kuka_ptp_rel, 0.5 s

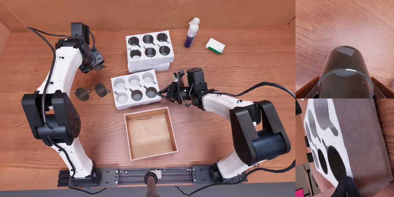R joints 15 105 48 6 -49 44, 343 -33 67, 21 83 -52, -10 -51 -85, 0. L joints 1 120 99 -52 0 -31, 476 260 109, 32 1 -95, 50 -85 15, 50. Camera 64 30 795, 33 -1 -94, -2 -100 0

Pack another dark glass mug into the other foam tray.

R: PTP_REL {A1 0.02, A2 -0.05, A3 -0.10, A4 0.16, A5 0.07, A6 0.15}
L: PTP_REL {A1 -3.12, A2 -23.62, A3 -37.01, A4 46.38, A5 0.37, A6 0.11}
L: GRIP(37.1)
